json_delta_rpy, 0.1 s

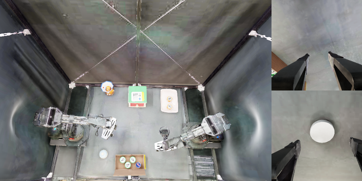R -102 -203 43, 0 1 -100, 5 -100 0, 73. L -1 165 110, -6 -16 -99, 93 -37 1, 29. Camera -212 17 1258, 43 -1 -90, 1 -100 1

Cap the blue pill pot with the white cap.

{"right": {"position": {"x": 1.6, "y": 0.6, "z": -2.0}, "rotation": {"roll": 0.0, "pitch": 0.0, "yaw": -0.4}, "grip": 0.83}, "left": {"grip": 0.41}}
